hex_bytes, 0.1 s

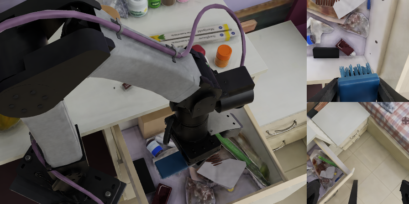R 415 401 255, 19 88 44, 91 1 -41, 90. L 83 684 244, 9 98 -18, 44 -20 -87, 41. Camera 716, 1 88 47, 100 -1 0

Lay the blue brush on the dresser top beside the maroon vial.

8008008008008008000007B375F7C080480380E97F
